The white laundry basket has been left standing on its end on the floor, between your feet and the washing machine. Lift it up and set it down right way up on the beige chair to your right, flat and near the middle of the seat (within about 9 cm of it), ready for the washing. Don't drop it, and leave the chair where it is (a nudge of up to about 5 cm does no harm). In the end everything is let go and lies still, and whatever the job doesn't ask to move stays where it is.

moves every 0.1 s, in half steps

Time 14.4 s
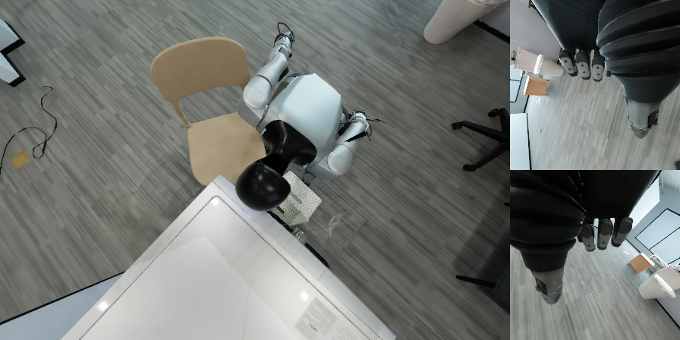C576 R535673435540592497507493400086e514622367 L610709370451563560585549519084e582643318

L508480479492512509476
L517460459485522516476
L514448440479532524492
L500454431478534530500
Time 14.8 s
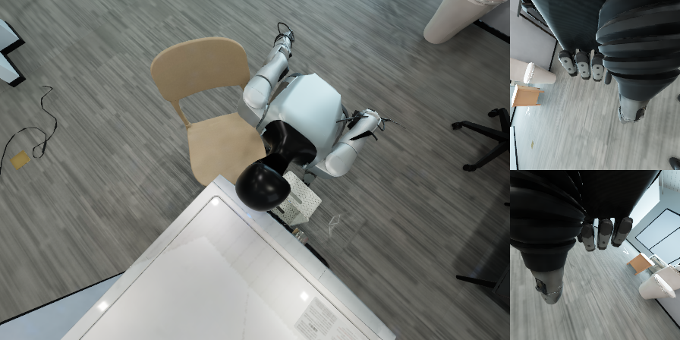C576 R535673435540592497507493400086e514622367 L615700363455565561584555504060e586632318

L491454426478536530500
L487454424480538528500
L481454424480538526500
L478456423481538524500
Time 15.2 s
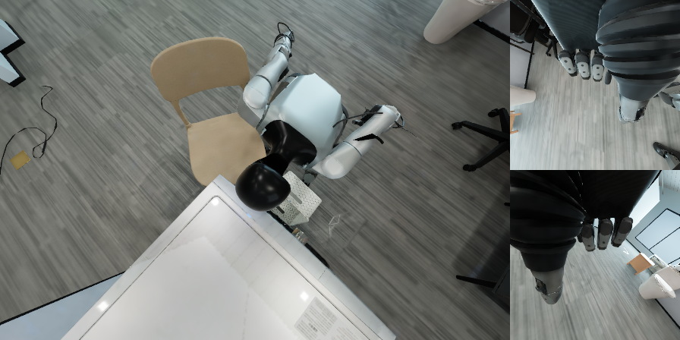C576 R535673435540592497507493400086e514622367 L615690350460566564574564480060e588616314

L471458424483540523500
L467460425483540523500
L460466426484540522500
L454470429484540522500
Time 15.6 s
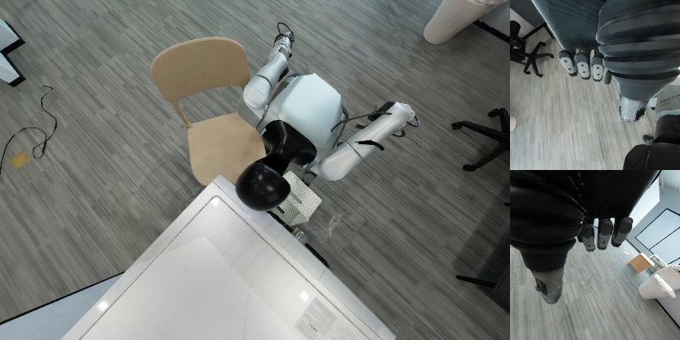C576 R535673435540592497507493400086e514622367 L611681338469568566559568458060e586605309

L464486449489528515500
L459490451491530514500
L454488444489534512500
L463490455491528511500
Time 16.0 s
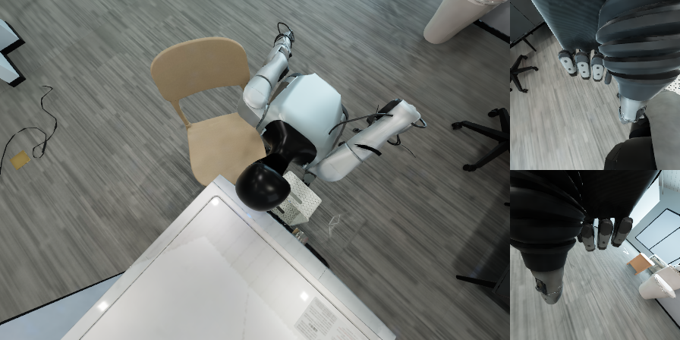C576 R535673435540592497507493400086e514622367 L604677329476569568546570445060e583598305

L458500452489532509500
L451500447489536509500
L459500456491530508500
L455510457491532508500
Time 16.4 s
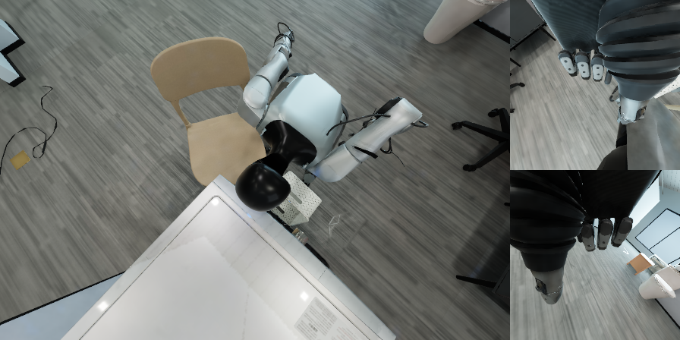C576 R535673435540592497507493400086e514622367 L597677322485571568533569435060e580593304

L446514454491536508500
L434522449491544508500
L430530450494548508500
L431540454494546508500
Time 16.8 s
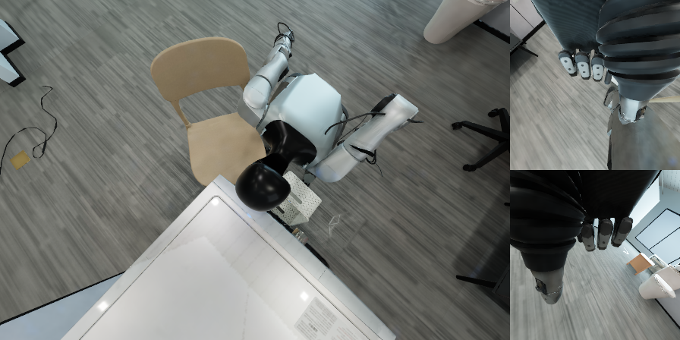C576 R535673435540592497507493400086e514622367 L588680315500574568513567427060e578593305

L432548453494544508500
L449538463494532505500
L451538463494530505500
L449544460494530505500
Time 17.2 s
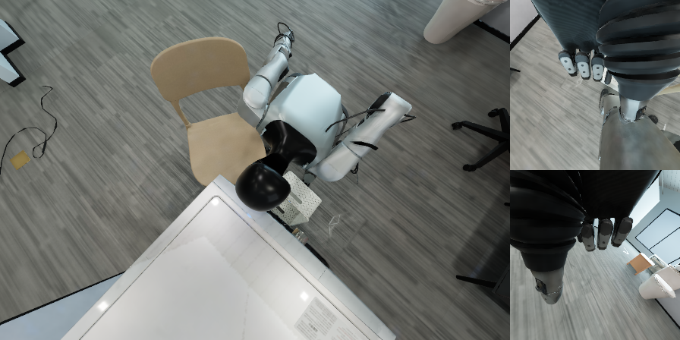C576 R535673435540592497507493400086e514622367 L579687310512574566496567426060e580599311

L442550455492532507500
L445550452495532504500
L446550454497530503500
L447552451497530503500
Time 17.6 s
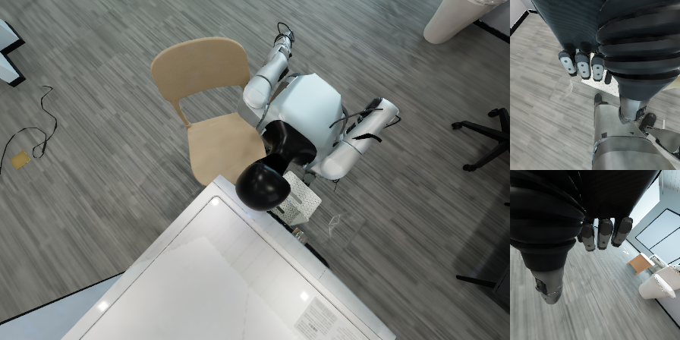C576 R535673435540592497507493400086e514622367 L570698304521575563481566427060e584614317

L464532462497522503500
L466532461497522500500
L462538456499522498500
L450548443496526501500
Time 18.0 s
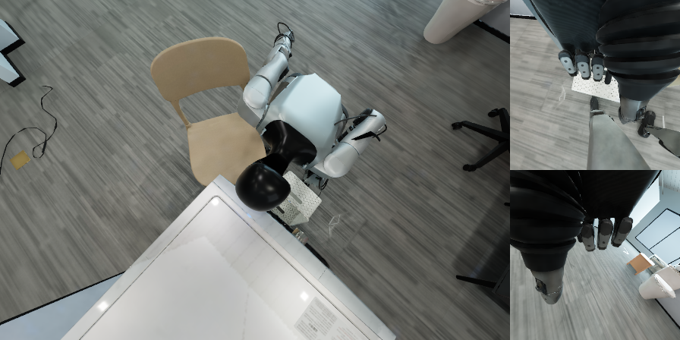C576 R535673435540592497507493400086e514622367 L562705298528575561471567431060e586630317

L470530460497520500500
L470528457499520498500
L464532449500520500500
L451542434500524503500
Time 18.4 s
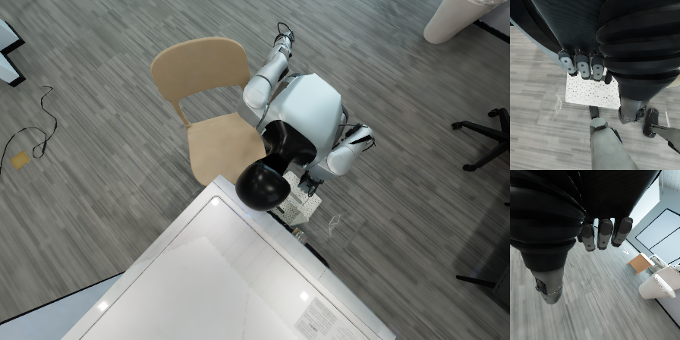C576 R535673435540592497507493400086e514622367 L556713291536574557463568437060e586645313

L469526455500516500500
L469522455503516503500
L465524445504518505500
L455530430502522506500
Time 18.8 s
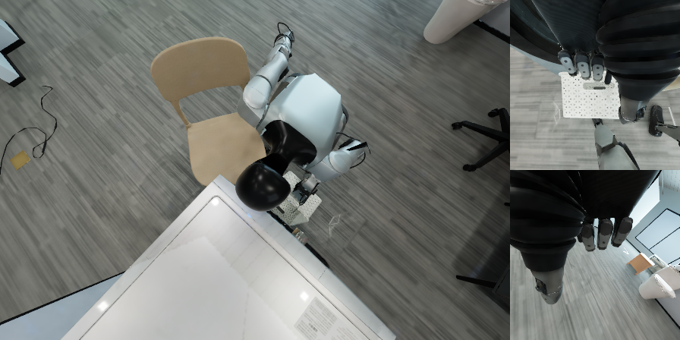C576 R535673435540592497507493400086e514622367 L552719283543572555456570443060e585657305

L465520451504516505500
L472514458504514505500
L472508458502512506500
L469506455500512506500
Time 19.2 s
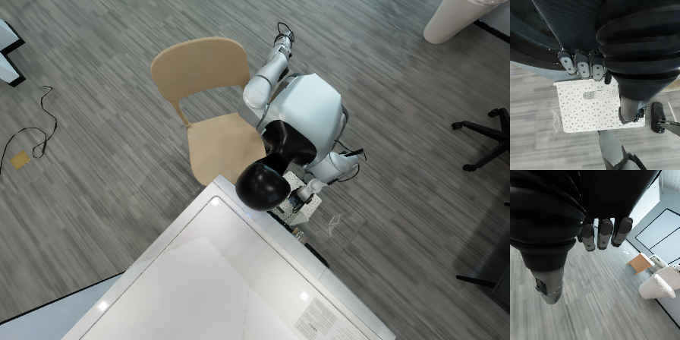C576 R535673435540592497507493400086e514622367 L549723276549569553452572450060e583664296

L473504463500508506500
L475502466498508507500
L475500469498506507500
L476498470497506508500
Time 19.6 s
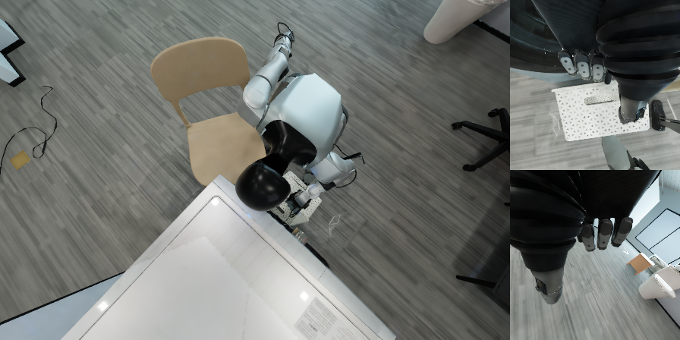C576 R535673435540592497507493400086e514622367 L547725273551568553450574455060e581667291

L476496470497504508500
L476496470495506507500
L474496467495506507500
L478496474495504507500
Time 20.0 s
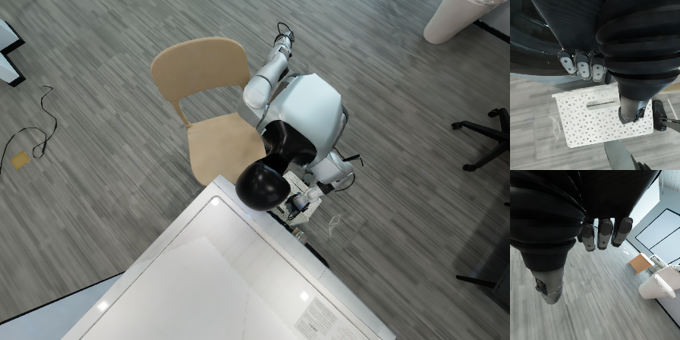C576 R535673435540592497507493400086e514622367 L546726270552567552449574456060e580668289

L479492482495502507500
L481490485494502508500
L480490483494502508500
L480490483494502508500
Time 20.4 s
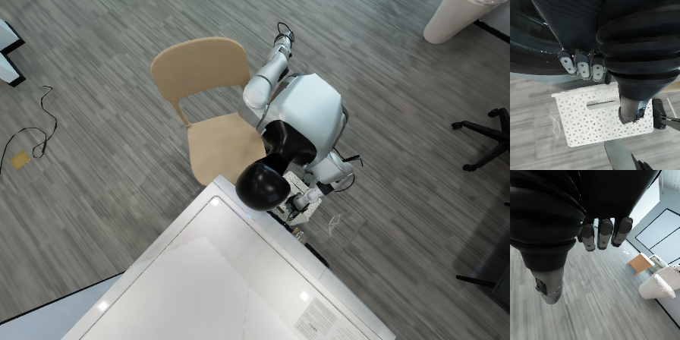C576 R535673435540592497507493400086e514622367 L546726270553567553449575457060e580669288

L480490483494502508500
L483490486494500508500
L489494491497500505500
L493496492
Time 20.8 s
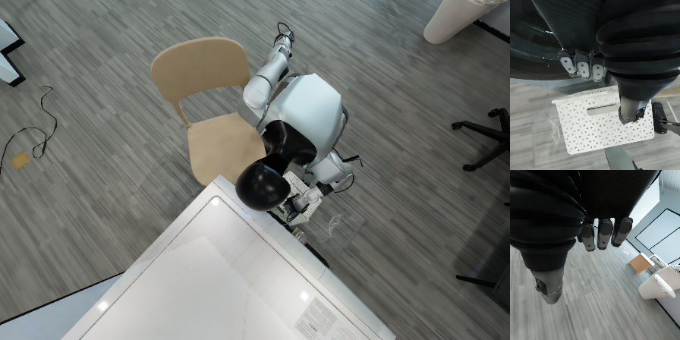C576 R535673435540592497507493400086e514622367 L544725269551569551446572456060e579669288

L497500497
hold
hold
hold
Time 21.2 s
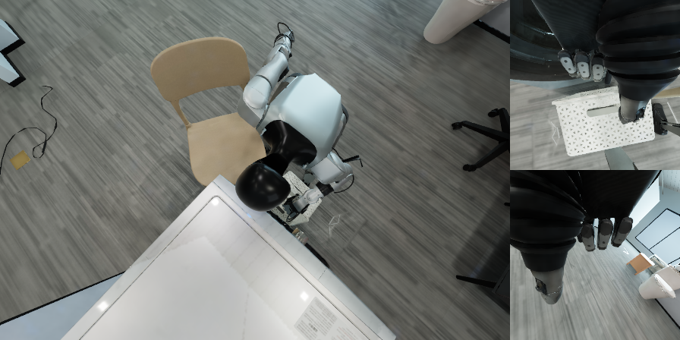C576 R535673435540592497507493400086e514622367 L544725268550570551446571456060e579669287

hold
L496522498502500499500
L493544495503500497500
L495562497510502494500
L500566503515504490500
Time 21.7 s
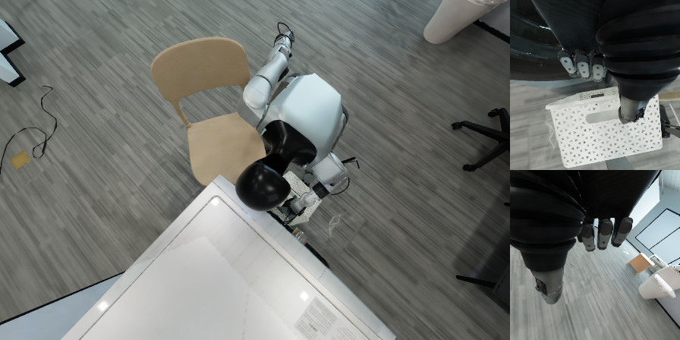C576 R535673435540592497507493400086e514622367 L542732267551568552447573457060e575672285

L505566509519506486500
L509560513521506484500
L510542515518504487500
L514532517515504487500
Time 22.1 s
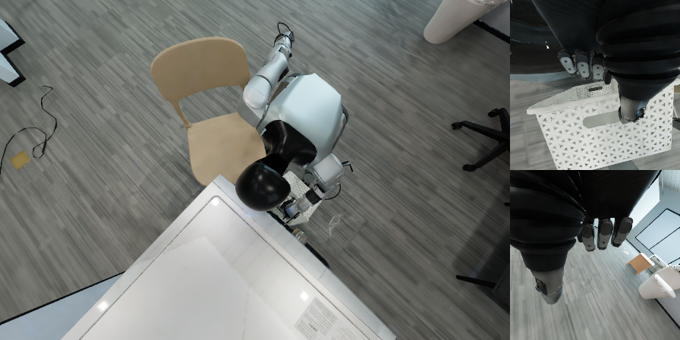C576 R535673435540592497507493400086e514622367 L542741267557559557451580465060e569675280

L514528517515502487500
L513528515514502488500
L513524515512502489500
L513518518511502491500
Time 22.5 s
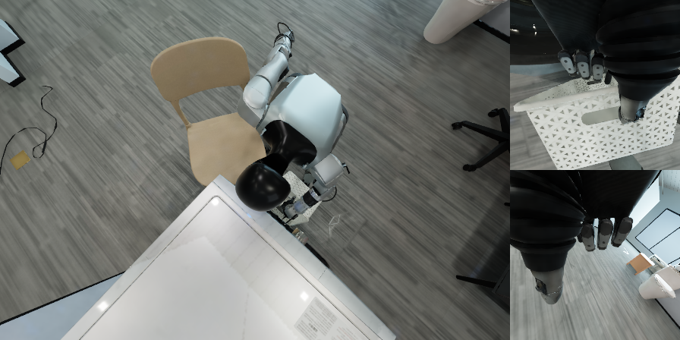C576 R535673435540592497507493400086e514622367 L544745269560552561456585471060e565676278

L512512516509502492500
L512510516508502493500
L509510516508502493500
L508510515506500495500
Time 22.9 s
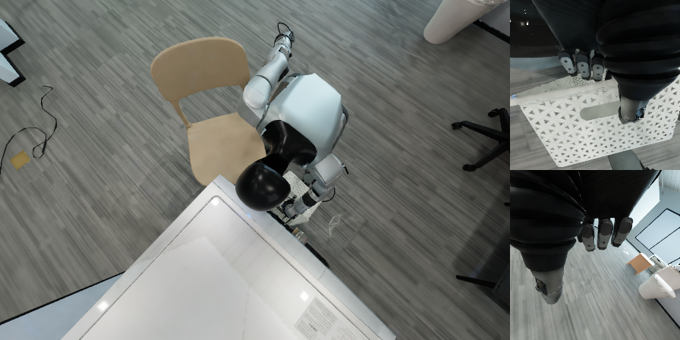C576 R535673435540592497507493400086e514622367 L546747270562548563459587474060e564676277

L506506510505502496460
L504504507503502497460
L501502507502502499465
L501502504502502499481
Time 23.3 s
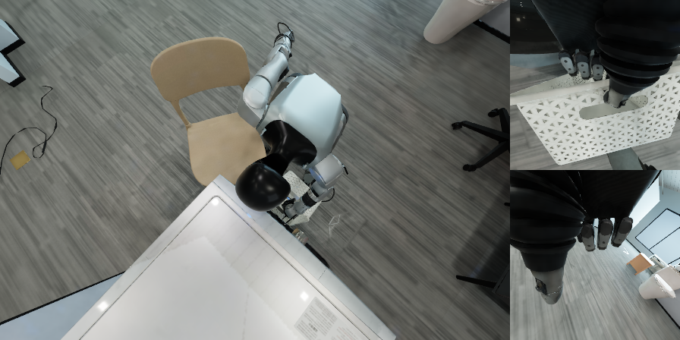C576 R535673435540592497507493400086e514622367 L547747271562546563460588475003e564676277

L500502506
L498502504
hold
hold
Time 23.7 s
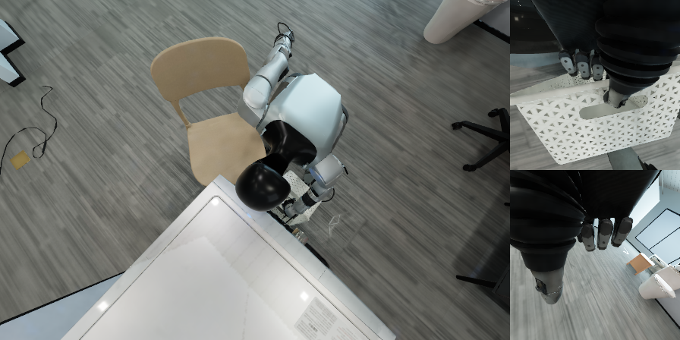C576 R535673435540592497507493400086e514622367 L547747271563545563461589476002e564676277

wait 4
L513484494498502501500
L526468488498504504500
L542442472495510507500
L552424460495510507500
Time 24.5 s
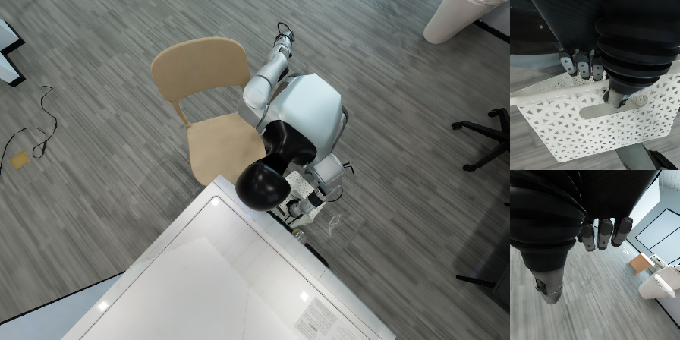C576 R535673435540592497507493400086e514622367 L553741269565548559458587476002e572673277

L554414450494514508500
L555412444495514510500
L559414443495518510500
L565414443494522508500
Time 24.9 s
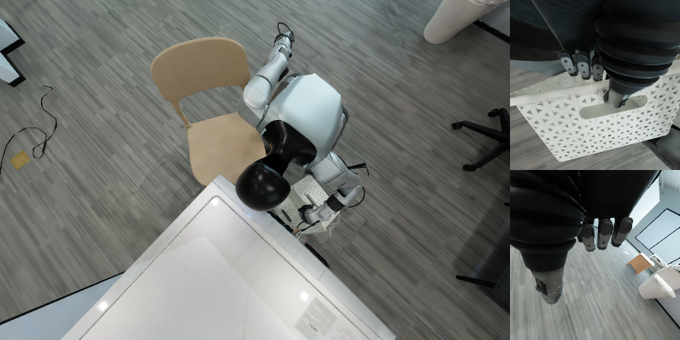C576 R535673435540592497507493400086e514622367 L566727261569551551453586478002e585662274

L570418449494526508500
L574422451492530509500
L573428462494532511500
L573432468494534511500
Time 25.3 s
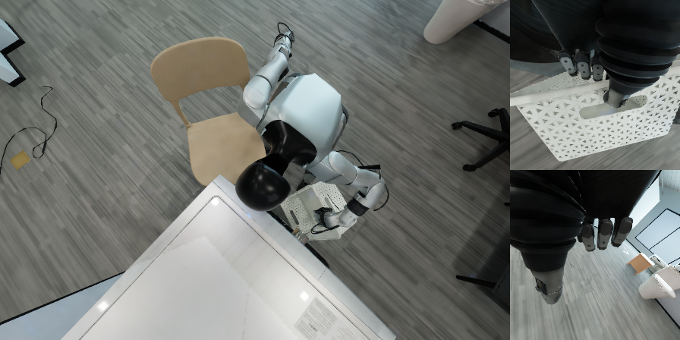C576 R535673435540592497507493400086e514622367 L581715257575554537447584487002e594648273

L568432475494536508500
L571434481492538507500
L569432485493538504500
L565430486494538502500
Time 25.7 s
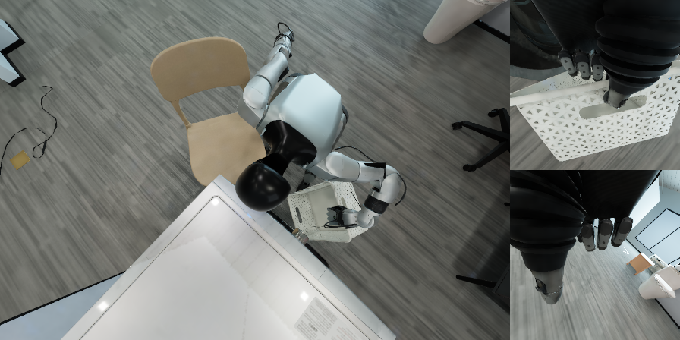C576 R535673435540592497507493400086e514622367 L593704256578559520440580498002e598637277

L555424487496540501500
L549420486496538501500
L538412486496538501500
L530408482496538501500
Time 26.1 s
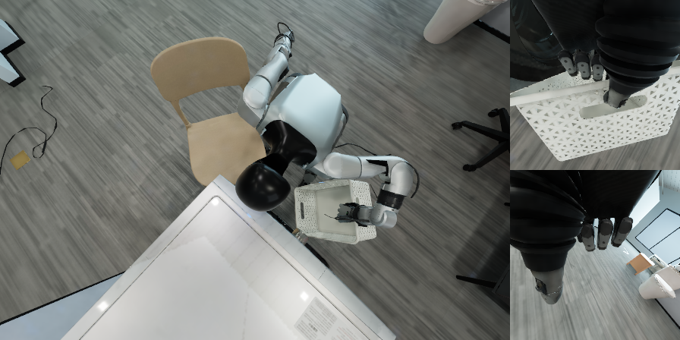C576 R535673435540592497507493400086e514622367 L599692256578563501437577512002e600627281

L520402480496538501500
L513398478496536501500e484398512
L502394477496536501500e474388510
L490396474495536504500
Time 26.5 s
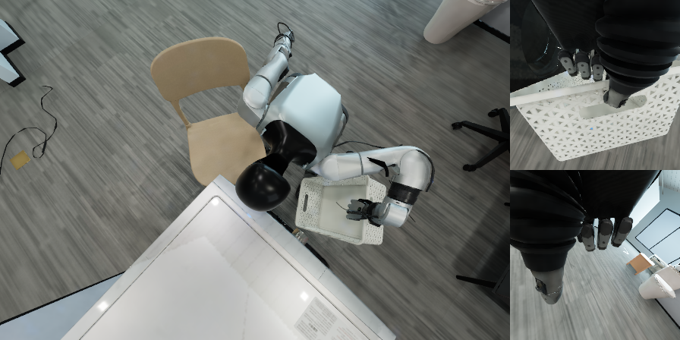C576 R535673435540592497507493400086e514622367 L600675256574566487439574528002e597611283

L472402471495536512500
L465404475498536513500
L463408482499534511500e442416516
L458414486501532513500e437422516
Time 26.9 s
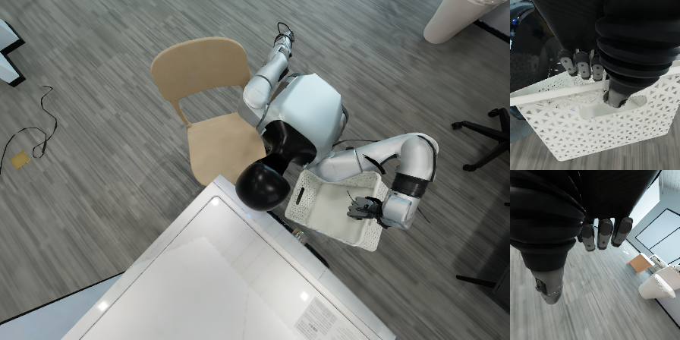C576 R535673435540592497507493400086e514622367 L594660255564573475439567542002e590598286

L449432494503530519500
L443448499507528523500
L450464507510522521500
L463472506509516516500e463470500
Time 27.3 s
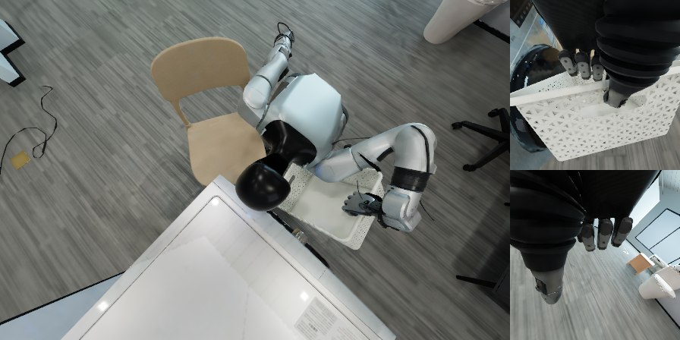C576 R535673435540592497507493400086e514622367 L584652257548583472438555556002e583591288

L471480507506510513500e463470498
L482486500502504509500
L482494500502502511500
L486494502504502507500
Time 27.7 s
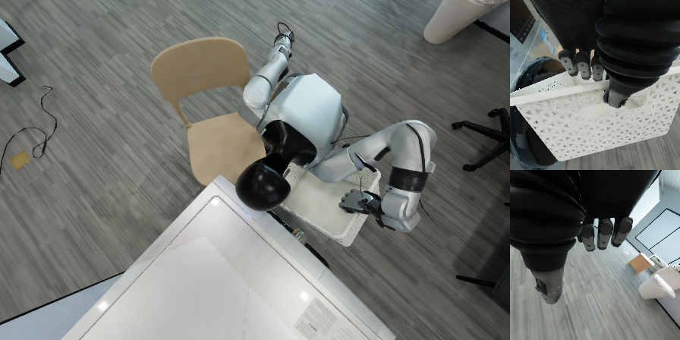C576 R535673435540592497507493400086e514622367 L581651258541587473437549560002e579588288

L487496503504502507500e481486493
L486496505504502507500e478484493
L486496502504500507500
L486496502502500509500
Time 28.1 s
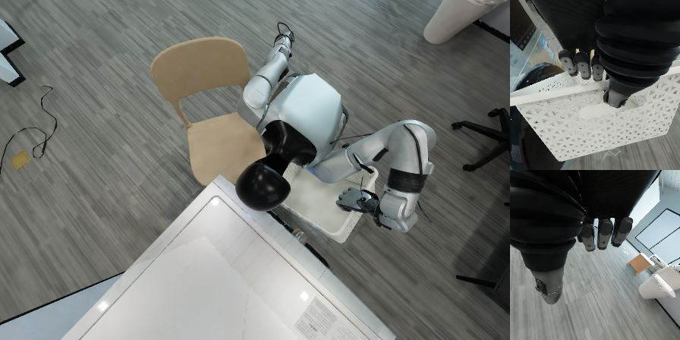C576 R535673435540592497507493400086e514622367 L578651260537590476436543563002e577586287

L489494502502500506500
L494494500
L499494496e489492496
L500494494e489492496
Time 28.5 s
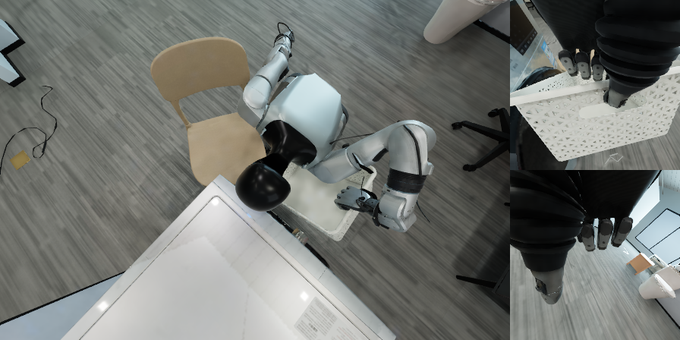C576 R535673435540592497507493400086e514622367 L577651261534591478435540565002e577586287

L502494493
L502494493
L502494493
L500496494
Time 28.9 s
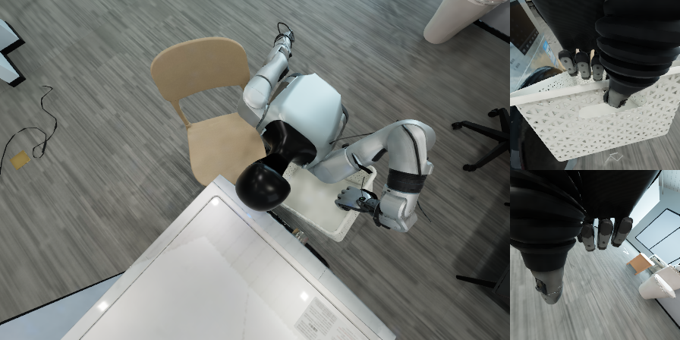C576 R535673435540592497507493400086e514622367 L577651261535591477435541564002e576585287

L500498497
hold
hold
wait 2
L497502505505500506500
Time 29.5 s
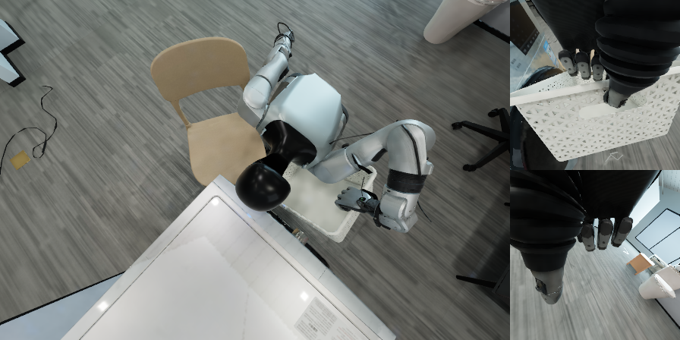C576 R535673435540592497507493400086e514622367 L577651260535591477435541564002e576585286

L492504512509500511500
L483510523516498518500
L475514530518496524500
L471518533521496527500
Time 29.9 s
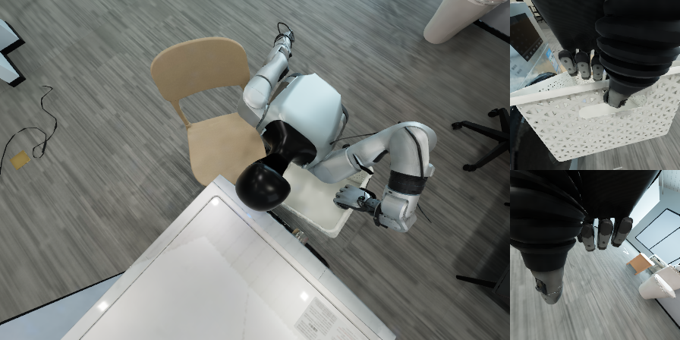C576 R535673435540592497507493400086e514622367 L574652263526595484430530565002e578586286

L465518536522496531500e510506484
L461522537522494531500e510506481
L459524538523492533500
L456536547522492534500
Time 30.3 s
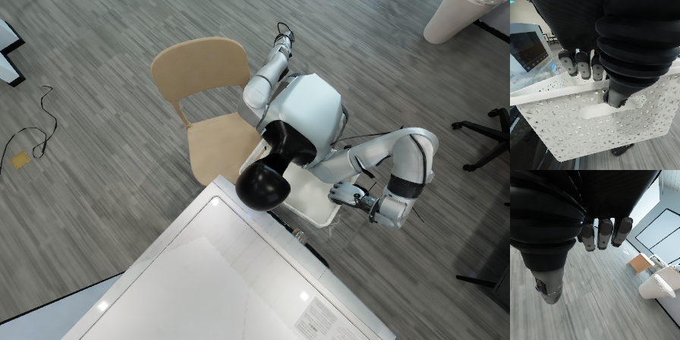C576 R535673435540592497507493400086e514622367 L568656269510599495425511565002e580588283

L454544554520492533500
L466532540516494521500
L465532542516494518500
L459540547516494518500
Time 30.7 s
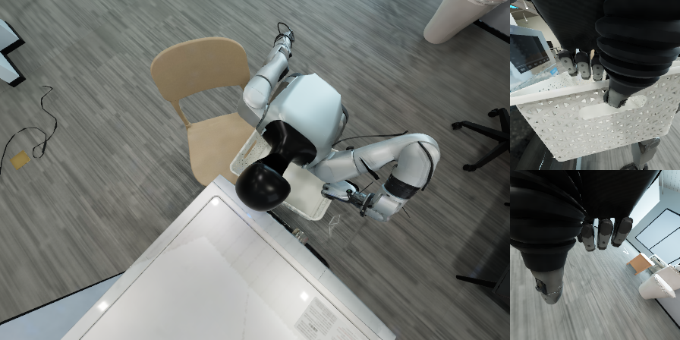C576 R535673435540592497507493400086e514622367 L563663274499600501422498562002e586594282

L453544552517494522500
L447542557517496522500
L448544556514496519500
L448542556514496517500
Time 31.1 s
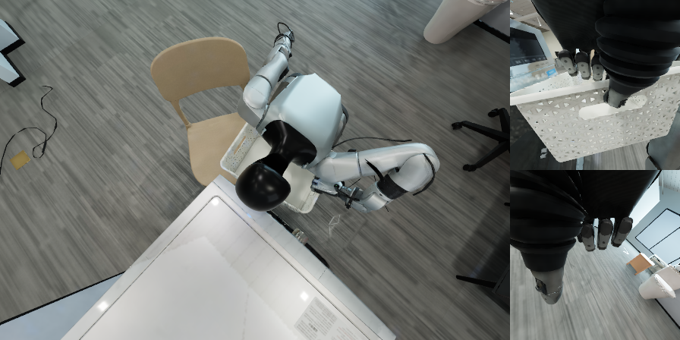C576 R535673435540592497507493400086e514622367 L556672281488599507420487559002e593604280

L444538557516496518500e527562473
L438536560516498518500
L438532557514498519500
L434524558516498518500
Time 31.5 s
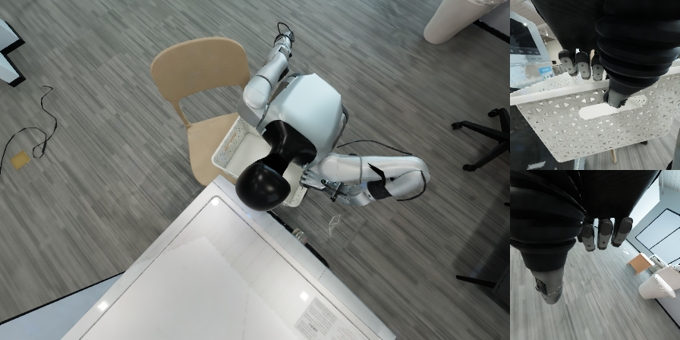C576 R535673435540592497507493400086e514622367 L547680287481598510420479556002e597616276

L431522561514498517500
L432516559514500517500
L429508559513500515500
L426502562515500514500
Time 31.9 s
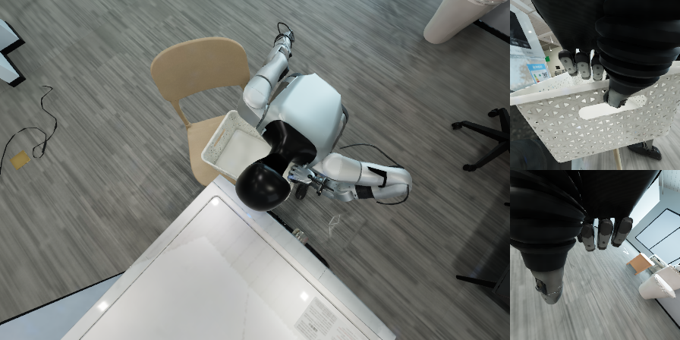C576 R535673435540592497507493400086e514622367 L535687293475596511420473554002e598632273

L428498558515500511500
L426486562515502511500
L428482563517502507500
L431476563517504507500e465588509
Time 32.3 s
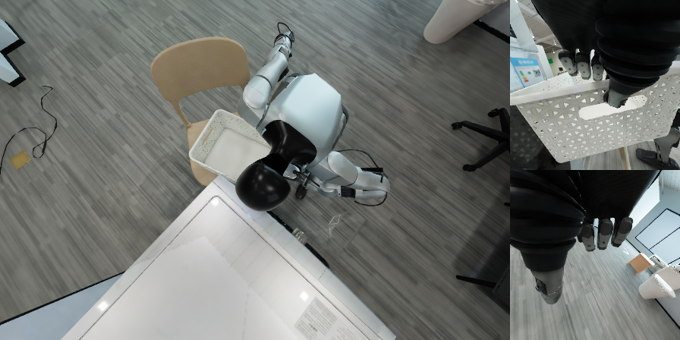C576 R535673435540592497507493400086e514622367 L522690298472595511420470552002e593649272

L433468569517506507500e457590524
L436464572514508504500
L437464568511508504500
L442474567508510503500
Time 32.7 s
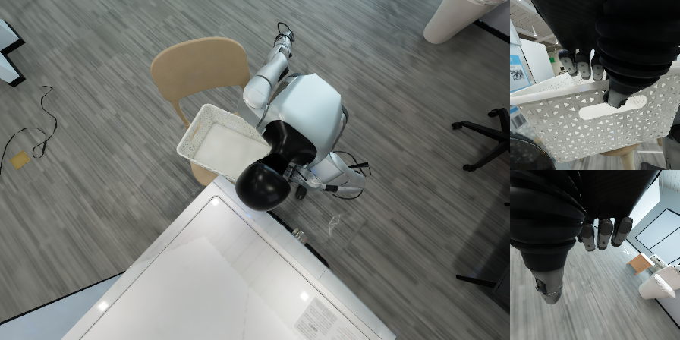C576 R535673435540592497507493400086e514622367 L509689306473595513419470550002e584664279

L449486560506510500500
L457492554503510500500
L469500540501510502500
L475498532501508504500
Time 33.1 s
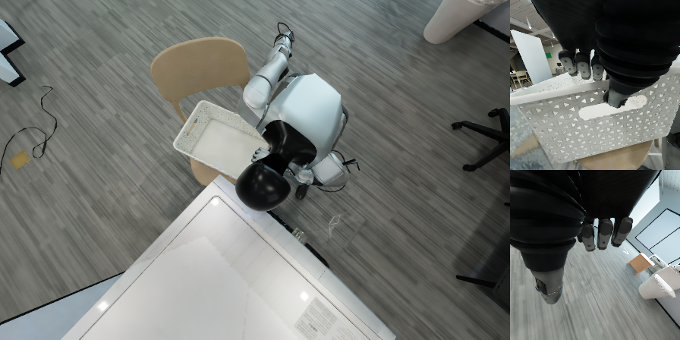C576 R535673435540592497507493400086e514622367 L502692313479597514418475552002e575672285

L480498526502506506500
L482492521502504509500
L488488516502504509500
L492488512502504509500e492504485
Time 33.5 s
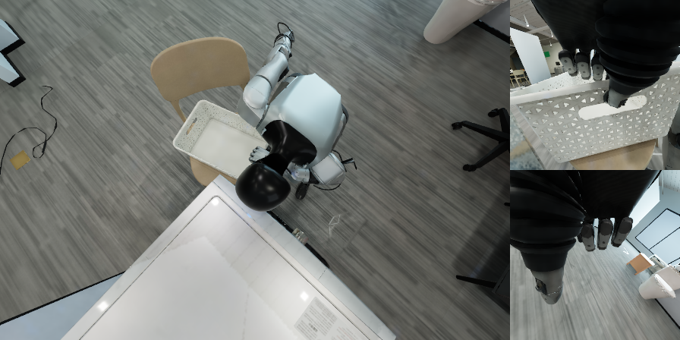C576 R535673435540592497507493400086e514622367 L500695314479597514419475552002e572673286

L494492511502504509500e494504481
L494494511502504509500
L493494514502504506500
L494496511501504507500
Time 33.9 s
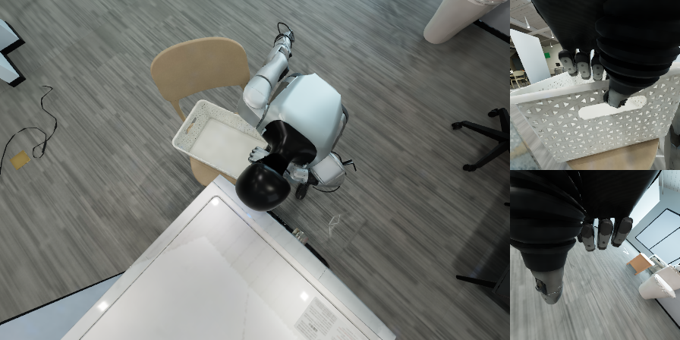C576 R535673435540592497507493400086e514622367 L499696315478596515419473552002e571674284

L497496508500504506500
L501494507
L502494506
L501494504
